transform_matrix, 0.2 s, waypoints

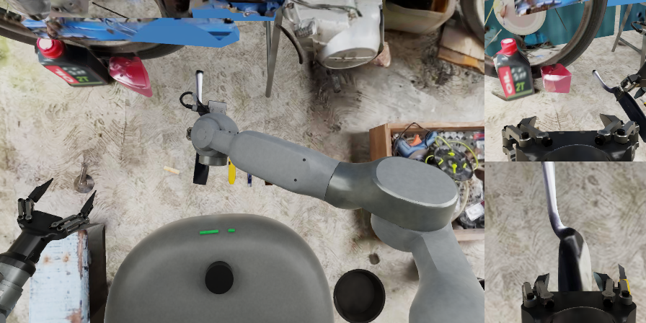R 446 47 37, 17 12 -98, -9 -99 -14, 69. L 298 328 240, 77 -24 -59, -29 -96 2, 97. Camera 305 0 894, 7 -8 -99, -1 -100 7
right matrix: 0.980 -0.095 0.173 0.446 -0.117 -0.986 0.123 0.047 0.159 -0.141 -0.977 0.037; gripper: 0.069
left matrix: 0.567 -0.288 0.772 0.298 -0.156 -0.958 -0.243 0.328 0.809 0.017 -0.588 0.240; gripper: 0.097

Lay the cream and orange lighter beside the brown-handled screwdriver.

right matrix: 0.982 0.066 0.178 0.431 0.044 -0.991 0.124 0.046 0.185 -0.114 -0.976 0.067
